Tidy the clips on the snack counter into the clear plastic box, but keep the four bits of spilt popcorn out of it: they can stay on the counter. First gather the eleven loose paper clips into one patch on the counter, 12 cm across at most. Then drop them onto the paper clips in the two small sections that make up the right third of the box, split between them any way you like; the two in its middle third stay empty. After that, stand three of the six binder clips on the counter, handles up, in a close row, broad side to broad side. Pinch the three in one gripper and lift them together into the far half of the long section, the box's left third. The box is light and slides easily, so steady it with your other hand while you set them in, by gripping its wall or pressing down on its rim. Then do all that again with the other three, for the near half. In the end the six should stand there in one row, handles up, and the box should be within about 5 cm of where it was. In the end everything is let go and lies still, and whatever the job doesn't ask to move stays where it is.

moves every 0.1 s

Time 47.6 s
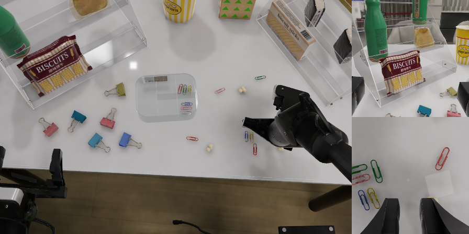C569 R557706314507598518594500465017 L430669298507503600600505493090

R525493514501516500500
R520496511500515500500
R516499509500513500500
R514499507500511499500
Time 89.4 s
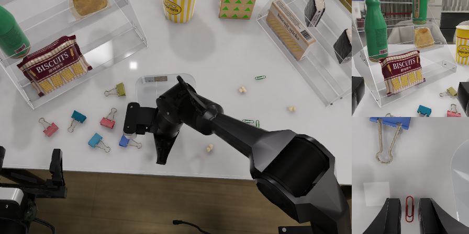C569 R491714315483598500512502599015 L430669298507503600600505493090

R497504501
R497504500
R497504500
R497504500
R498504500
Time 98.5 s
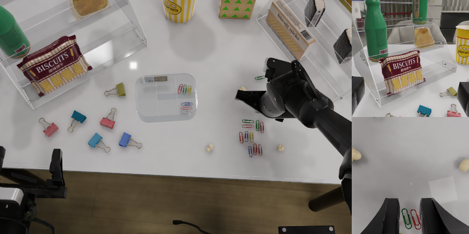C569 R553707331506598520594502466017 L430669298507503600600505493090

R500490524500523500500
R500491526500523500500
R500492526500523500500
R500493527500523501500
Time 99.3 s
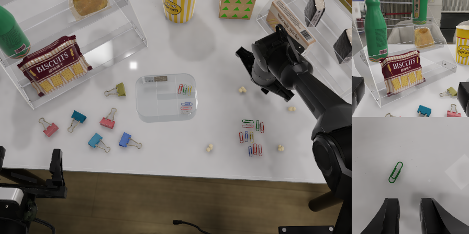C569 R551707349513598516565504424017 L430669298507503600600505493090

R504493512500516499500
R504493512501516500500
R504492510501515500500
R504492509501515499500
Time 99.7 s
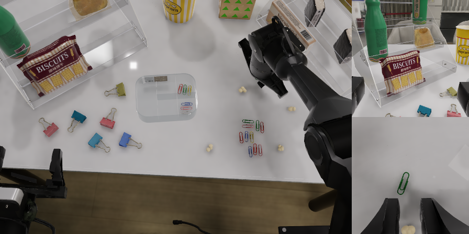C569 R551708353515598514552504415017 L430669298507503600600505493090

R504492508501515499500
R504491508501515499500
R504491507501517499500
R504491507501520500500
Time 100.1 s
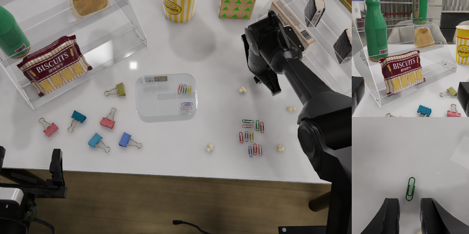C569 R551709356516598512539505408017 L430669298507503600600505493090

R504490504501516499500
R505489502501509499500
R504488500501504498500
R504487499
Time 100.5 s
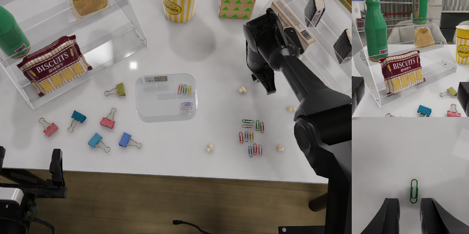C569 R551709357517598510526505404017 L430669298507503600600505493090

R504487499
R504487499
R503488499
R502490500
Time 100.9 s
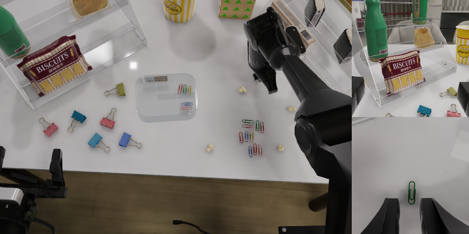C569 R552708357519598509525504403017 L430669298507503600600505493090

R500493500
R500497500
hold
hold
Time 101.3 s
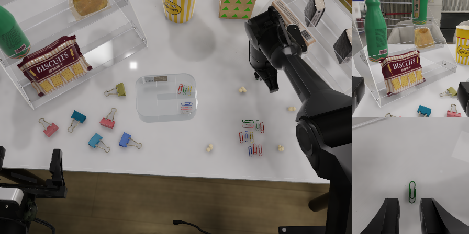C569 R553706357519598510525505403017 L430669298507503600600505493090

hold
R503507501499500500500
R506513502498500500500
R507516502
R507515502
R505515502498499500500
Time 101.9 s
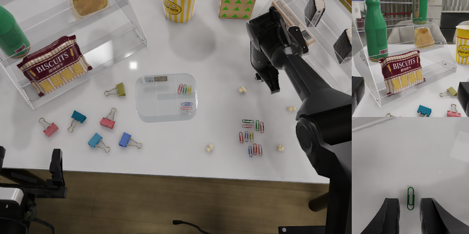C569 R554708357520598509524504403017 L430669298507503600600505493090

R504516501
R504517501
R504516501498499500500
R503513501
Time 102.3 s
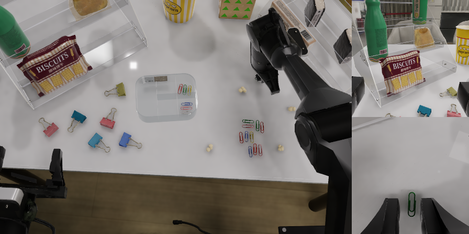C569 R555711358520598508525503403017 L430669298507503600600506493090

R503514500
R503514500
R502512500
R503511500
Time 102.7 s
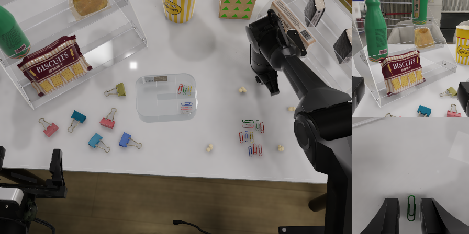C569 R555713358520598507525502403017 L430669298507503600600506493090

R502509500
R503508499
R503507499
R503507499
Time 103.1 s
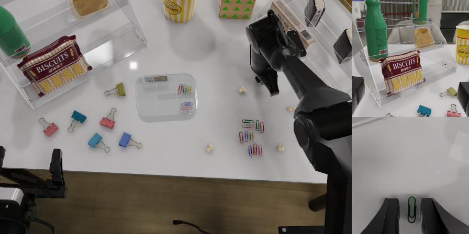C569 R555714358520598507525502403017 L430669298507503600600506493090

R502506499
R502505499
R502505499
R502505499
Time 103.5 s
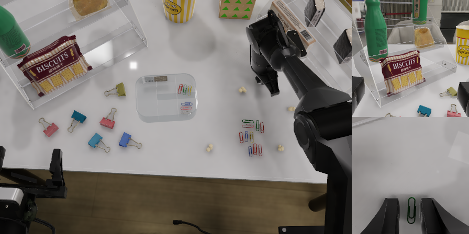C569 R555714358520598507526502403017 L430669298507503600600506493090

R501504499
R501504499
R502504499
R501504499
R501504499
R501504499
R501504499
R501504499
R501504499
R501504499
R501504499499501500495
R501504499499501500495
R501504500499501500495
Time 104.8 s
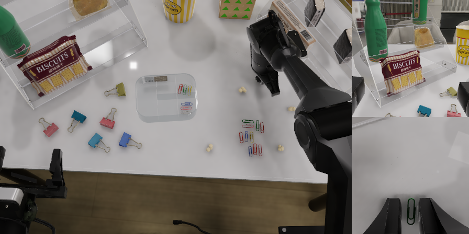C569 R555714358520598507526502403013 L430669298507503600600506493090

R500503500499500500495
R500503500499500500495
R500503500500500500495
R499503500500500500495
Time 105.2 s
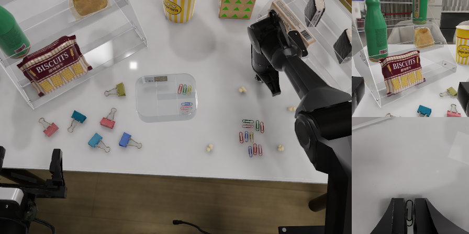C569 R556714358520598507526502403004 L430669298507503600600506493090

R498504500499500500495
R498504499
R498503499
R498503499
R498491499502500501508
R499480499505500502500
R498481499505500501500
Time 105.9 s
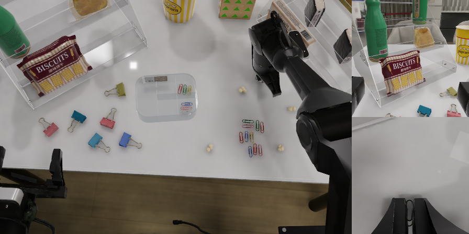C569 R556714357519598509526503403004 L430669298507503600600506493090

R498483500504501501500
R497483502504501501500
R496484503503500501500
R496484503503500501500
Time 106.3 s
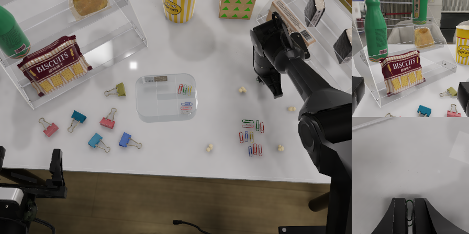C569 R556713356519598508526503403004 L430669298507503600600506493090

R496484503503500501500
R496486504503500501500
R496490503
R497494501
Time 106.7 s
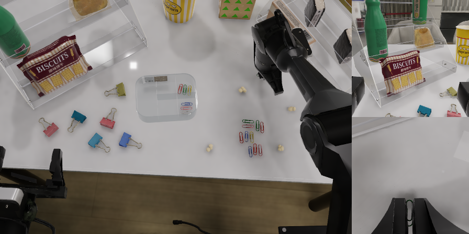C569 R556710358518598512526507404004 L430669298507503600600506493090

R498498499
hold
hold
hold
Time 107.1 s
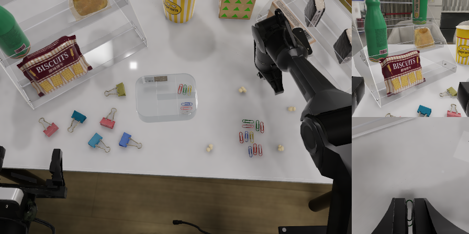C569 R556709358519598511525506403004 L430669298507503600600506493090

hold
R500498495500496500500
R500496490500492499500
R500497487500484499500
R499500487499477498500
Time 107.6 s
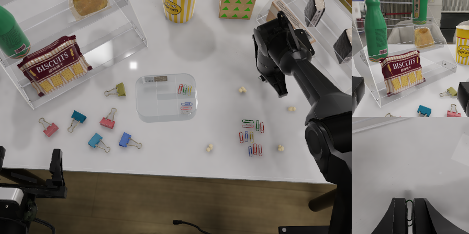C569 R556707354518598512533505406004 L430669298507503600600506493090

R499502486499474498500
R499503484499473498500
R499504481500472498500
R498505479500472499500
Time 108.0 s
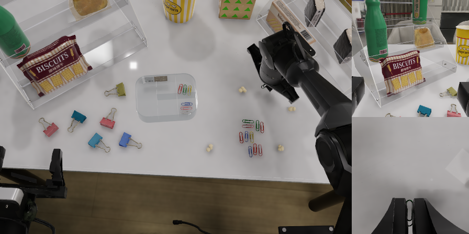C569 R557707348516598515558503419004 L430669298507503600600506493090

R498505477500472499500
R497506477499473499500
R497507476499473499500
R496508476499473499500
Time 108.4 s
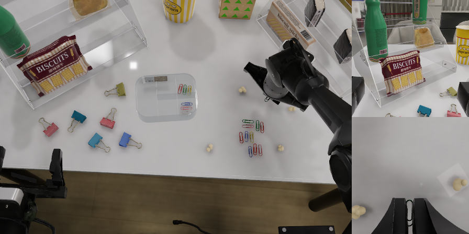C569 R557706340512598518579501439004 L430669298507503600600506493090

R496508476499473499500
R495509476499473500500
R495510477499473500500
R495511480499474500500
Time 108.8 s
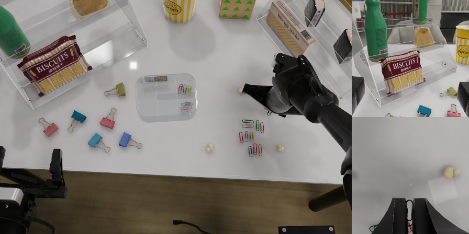C569 R557706331508598520594500465004 L430669298507503600600506493090

R496511487499482500500
R496512490499483500500
R496512491499483501500
R496512491499484501500
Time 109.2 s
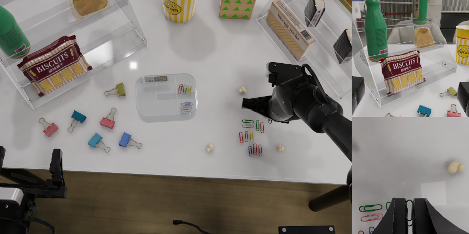C569 R556707327505598520599498485004 L430669298507503600600506493090

R496513493499488501500
R497515495499492501500
R498516496499494501500
R498517495499495501500
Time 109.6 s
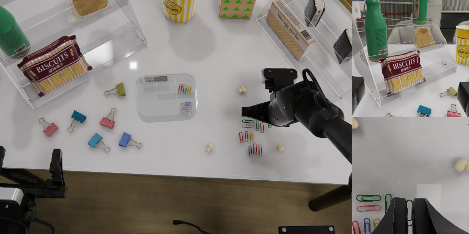C569 R555708325503598520600498496004 L430669298507503600600506493090

R498515496499497502500
R498513498
R498511500
R498510500
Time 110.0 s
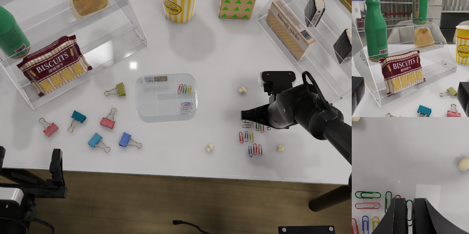C569 R555709325502598520600498498004 L430669298507503600600506493090

R499510500
R499510500
R499509500
R500507499
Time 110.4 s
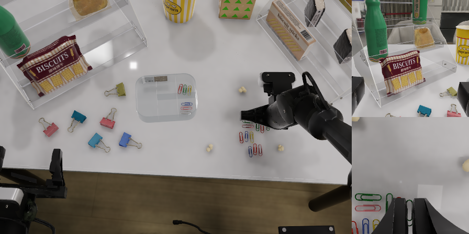C569 R555711325501598520600500498004 L430669298507503600600506493090

R500504499
R500502500
hold
hold
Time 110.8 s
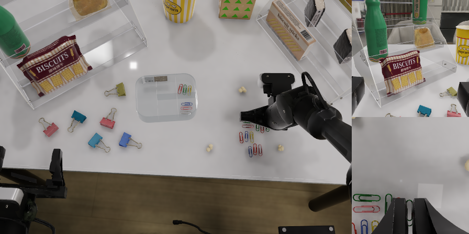C569 R555712325501598520600500497004 L430669298507503600600506493090

hold
hold
R500499500501500500514
R500500500501500500510
R500500500500500500505
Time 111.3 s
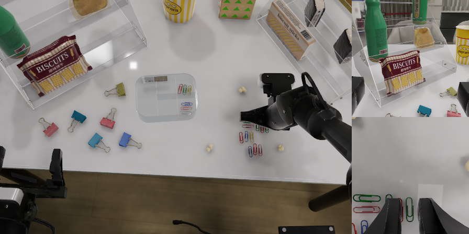C569 R555712325501598520600500498014 L430669298507503600600506493090

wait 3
R496492496
R491485493
R483484487500499500527
R478487484500498500527
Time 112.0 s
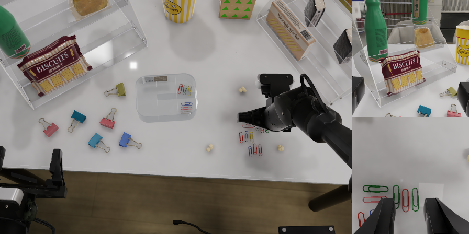C569 R552709323500598520600500498032 L430669298507503600600506493090

R479491484500498499515
R483495485
R489497487
R492498489500499499500
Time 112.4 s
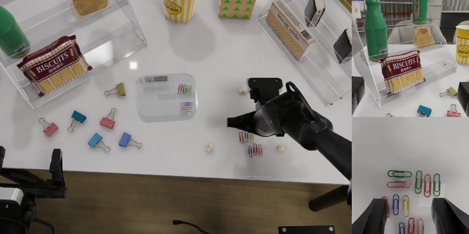C569 R546707319500598520600500498040 L430669298507503600600506493090

R493499490
R493499491
R493499493500498499500
R493499493
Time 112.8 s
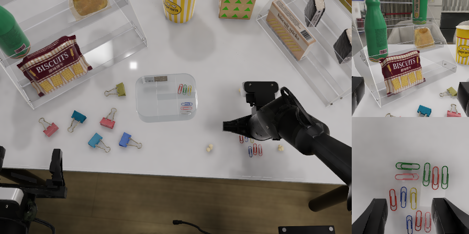C569 R544707317500598520600501499040 L430669298507503600600506493090

R493500492500497498500
R495500493
R498500495
R500500497
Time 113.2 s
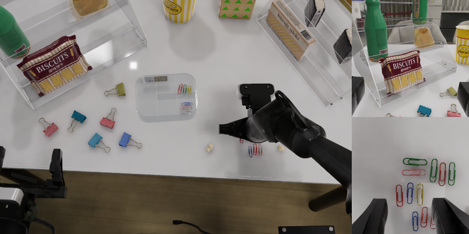C569 R542707316500598521600500500040 L430669298507503600600506493090

R501500497
R501500497
R501500498
hold
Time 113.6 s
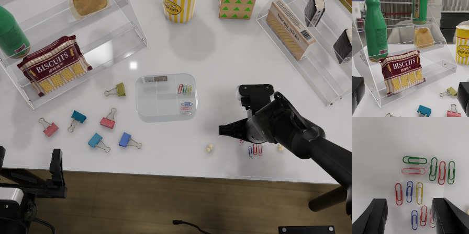C569 R542707316500598521600499501040 L430669298507503600600506493090

hold
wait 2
R499506504499500501500
R499513509
R498518510
